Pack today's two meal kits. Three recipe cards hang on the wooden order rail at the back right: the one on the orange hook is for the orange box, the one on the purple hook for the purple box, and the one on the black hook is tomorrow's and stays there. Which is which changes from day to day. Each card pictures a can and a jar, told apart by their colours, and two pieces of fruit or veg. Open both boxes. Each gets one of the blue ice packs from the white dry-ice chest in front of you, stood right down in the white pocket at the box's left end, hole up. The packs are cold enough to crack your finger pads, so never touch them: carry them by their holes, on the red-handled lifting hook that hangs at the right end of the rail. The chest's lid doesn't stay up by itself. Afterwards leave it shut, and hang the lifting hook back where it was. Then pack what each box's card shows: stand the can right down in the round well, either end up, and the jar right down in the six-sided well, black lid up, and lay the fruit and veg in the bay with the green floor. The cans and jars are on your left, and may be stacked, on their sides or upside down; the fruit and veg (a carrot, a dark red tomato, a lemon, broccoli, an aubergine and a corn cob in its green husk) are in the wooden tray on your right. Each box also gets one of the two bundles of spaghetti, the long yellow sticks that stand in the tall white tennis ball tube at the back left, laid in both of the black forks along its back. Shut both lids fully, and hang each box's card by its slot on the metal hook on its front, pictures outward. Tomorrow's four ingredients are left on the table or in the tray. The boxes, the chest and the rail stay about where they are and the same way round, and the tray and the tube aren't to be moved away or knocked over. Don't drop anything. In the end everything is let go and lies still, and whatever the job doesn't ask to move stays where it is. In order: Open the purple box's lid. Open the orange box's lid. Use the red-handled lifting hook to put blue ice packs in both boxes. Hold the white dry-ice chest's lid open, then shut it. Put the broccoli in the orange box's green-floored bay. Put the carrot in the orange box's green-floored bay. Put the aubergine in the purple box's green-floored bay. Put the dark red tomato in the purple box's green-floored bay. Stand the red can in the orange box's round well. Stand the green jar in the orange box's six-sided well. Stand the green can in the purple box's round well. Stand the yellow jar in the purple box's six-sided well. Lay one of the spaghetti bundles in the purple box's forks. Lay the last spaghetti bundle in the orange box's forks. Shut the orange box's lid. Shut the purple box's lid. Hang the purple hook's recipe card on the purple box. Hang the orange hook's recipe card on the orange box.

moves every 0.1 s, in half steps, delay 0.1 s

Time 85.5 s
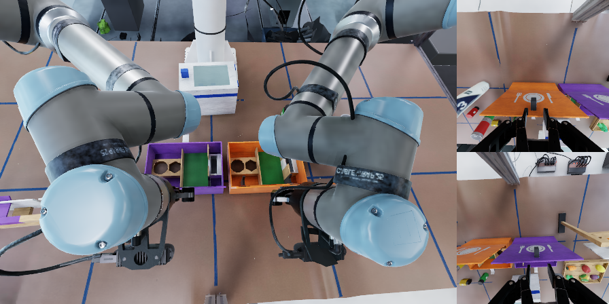C564 R474622278498595530400500495040 L548632283498593538400500494040

R502496501 L503470497
L503474497
L502476499
L502478499
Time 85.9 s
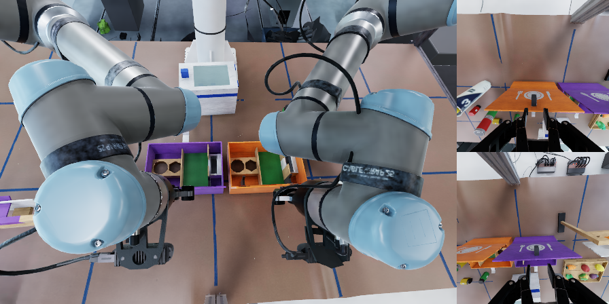C564 R474621278498596530400500495040 L548628282498593538400500494040

R500504500 L502480499
R498504499 L502482499
L502484499
L502486499
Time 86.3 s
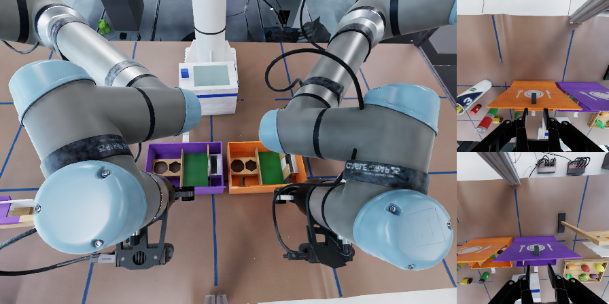C564 R474621278499596529400500495040 L548626282498593538400500494040

L502486499
L502488499
L502488499
L502488499
